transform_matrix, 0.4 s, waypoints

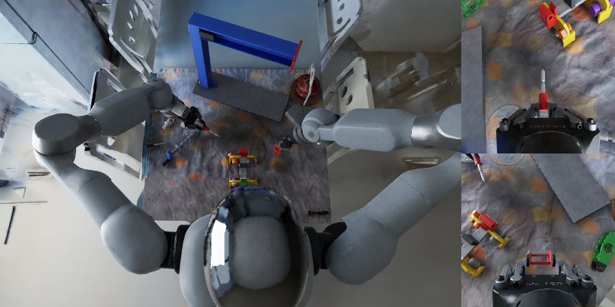R 392 -156 138, 19 18 -97, 66 -75 -1, 46. L 481 154 61, -1 -46 -89, -84 48 -25, 15. Camera -8 28 1217, 31 1 -95, 2 -100 -1
right matrix: 0.727 0.660 0.192 0.392 0.636 -0.751 0.176 -0.156 0.260 -0.006 -0.966 0.138; gripper: 0.046
left matrix: -0.540 -0.842 -0.008 0.481 -0.743 0.481 -0.465 0.154 0.395 -0.245 -0.885 0.061; gripper: 0.015

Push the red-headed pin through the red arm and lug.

right matrix: 0.394 0.914 0.101 0.393 0.882 -0.406 0.239 -0.129 0.259 -0.005 -0.966 0.155; gripper: 0.000
left matrix: -0.444 -0.821 0.358 0.421 -0.819 0.210 -0.534 0.122 0.363 -0.531 -0.766 0.078; gripper: 0.000
